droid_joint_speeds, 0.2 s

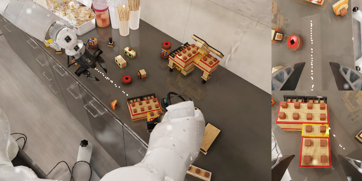R joints 37 -41 -60 -90 79 19 37, 492 -209 80, 24 44 -87, 88 -47 0, 74. L joints -50 -63 75 -109 -73 7 -16, 472 146 79, 37 -27 -89, -93 -1 -38, 43. Camera 133 -458 807, 42 46 -78, 74 -67 0

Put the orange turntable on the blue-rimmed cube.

[0.00, 0.00, 0.00, 0.00, 0.00, 0.00, 0.00, 0.02, 0.17, 0.05, -0.30, -0.03, -0.72, 0.24, 0.03, 0.42]
